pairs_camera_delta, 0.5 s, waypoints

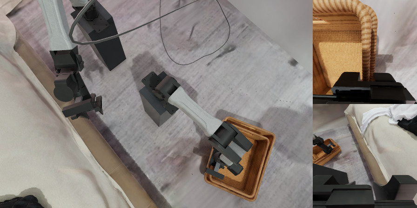R -245 40 786, 25 82 51, -95 32 -6, 55. L 350 268 1132, 5 27 96, -92 -37 15, 6. Camera 1252, 0 -22 -97

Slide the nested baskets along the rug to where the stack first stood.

R: position x=+0 y=+0 z=+0 rotation rx=+0.1 ry=+0.0 rz=+0.0 grip=-1 | L: position x=-70 y=+45 z=-15 rotation rx=-2.0 ry=-0.6 rz=+3.1 grip=-6
